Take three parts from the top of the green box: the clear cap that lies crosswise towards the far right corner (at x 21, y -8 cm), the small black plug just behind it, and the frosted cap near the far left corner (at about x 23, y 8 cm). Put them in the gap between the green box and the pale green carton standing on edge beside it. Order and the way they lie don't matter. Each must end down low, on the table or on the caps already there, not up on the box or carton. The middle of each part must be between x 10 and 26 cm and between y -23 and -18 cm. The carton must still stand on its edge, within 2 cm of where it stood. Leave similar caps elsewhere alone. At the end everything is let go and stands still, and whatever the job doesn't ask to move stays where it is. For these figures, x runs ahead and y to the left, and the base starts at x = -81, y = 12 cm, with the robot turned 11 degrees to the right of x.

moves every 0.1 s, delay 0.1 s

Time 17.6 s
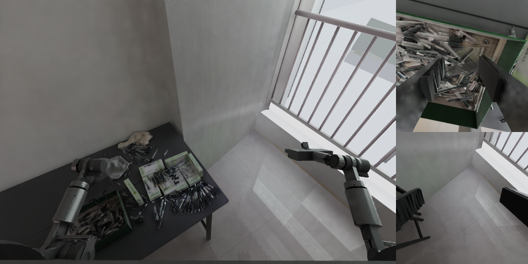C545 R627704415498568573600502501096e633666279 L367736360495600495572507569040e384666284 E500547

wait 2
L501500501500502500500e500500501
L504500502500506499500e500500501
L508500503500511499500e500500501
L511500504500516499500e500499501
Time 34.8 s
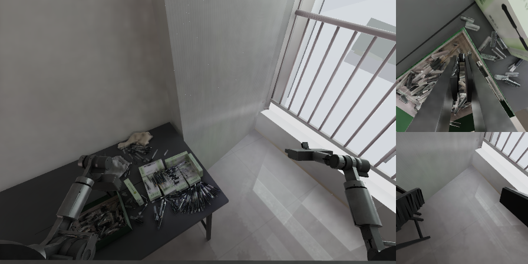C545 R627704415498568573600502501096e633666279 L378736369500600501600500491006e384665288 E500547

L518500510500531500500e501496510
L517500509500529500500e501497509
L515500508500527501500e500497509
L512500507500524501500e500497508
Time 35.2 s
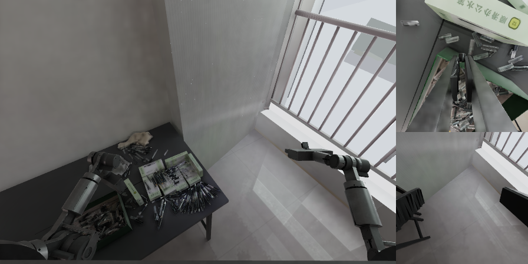C545 R627704415498568573600502501096e633666279 L386736373501600500584500446006e384664293 E500547

L510500505500519500500e500497507
L507500504500514500500e500498505
L504500502500508500500e500499503
Le500499502
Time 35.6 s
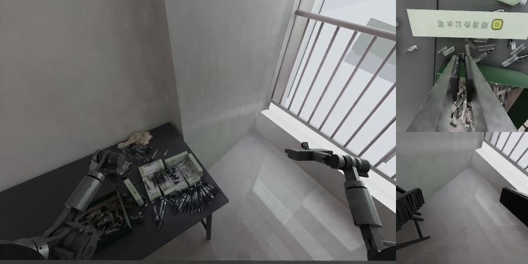C545 R627704415498568573600502501096e633666279 L390736375500600500567500426006e384663295 E500547

hold
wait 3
L500506501
L500512503
L500511502
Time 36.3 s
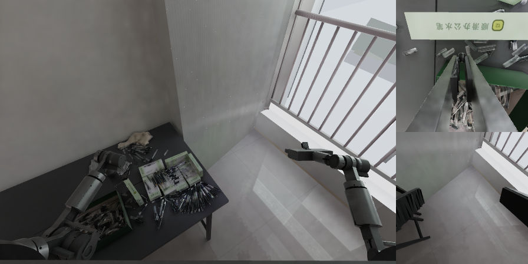C545 R627704415498568573600502501096e633666279 L390738376500600500566500425006e384663295 E500547

L500511500
L500513500
L500513500
L500513500
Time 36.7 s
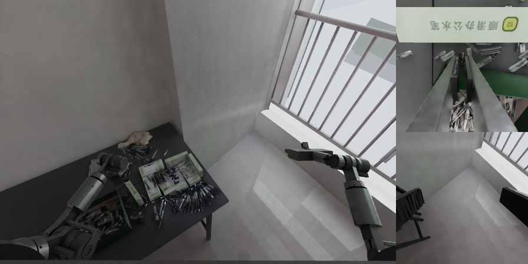C545 R627704415498568573600502501096e633666279 L390743376500600500566500425006e384662296 E500547

L500513500
L500513499
L500513499
L500513500
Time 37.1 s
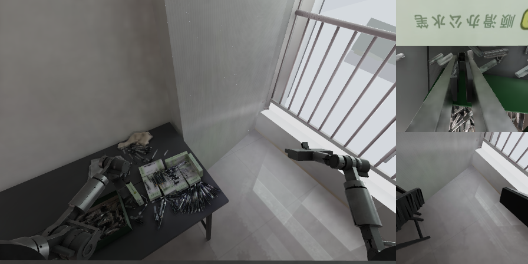C545 R627704415498568573600502501096e633666279 L390749376500600500566500425006e384662296 E500547

L500513500
L500513500
L500511500
L500510499
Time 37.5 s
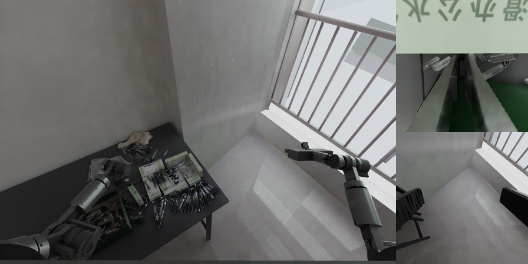C545 R627704415498568573600502501096e633666279 L390755376500600500566500425006e384662297 E500547

L500508499
L500506500
L500503500499500501514
L500500500499500501509
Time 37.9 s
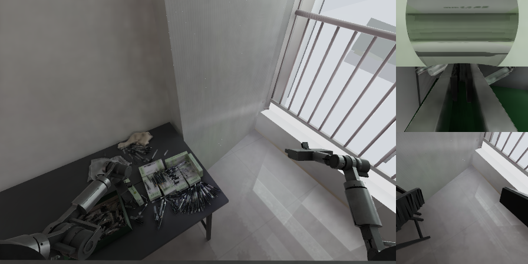C545 R627704415498568573600502501096e633666279 L390758376500600500566500425011e384661298 E500547

hold
hold
hold
L500494500
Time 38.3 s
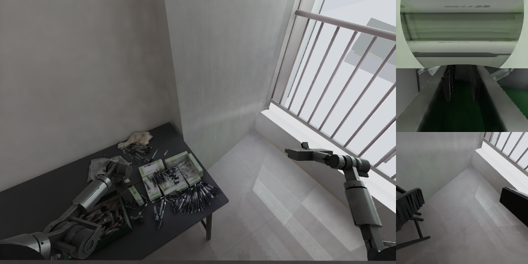C545 R627704415498568573600502501096e633666279 L390758376499600500566500425016e384661298 E500547

L500488500
L500487500
L500493500
L500493500
